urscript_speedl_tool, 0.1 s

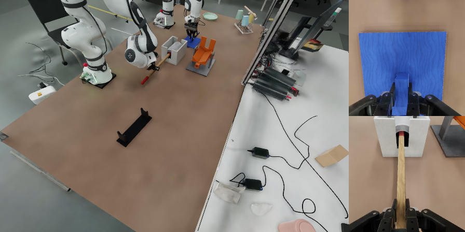R -93 790 1002, 35 70 62, 88 -3 -47, 17. L 229 829 1539, 0 100 0, -89 0 46, 23. Camera 861, 5 82 58, 100 -7 0

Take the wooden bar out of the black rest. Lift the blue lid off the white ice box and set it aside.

speedl(in_tool([0.023, 0.002, 0.016, 0.00, 0.00, 0.00]), a=5) # right
rq_move(254) # right
speedl(in_tool([0.000, 0.000, 0.000, 0.00, 0.00, 0.00]), a=5) # left
rq_move(254) # left
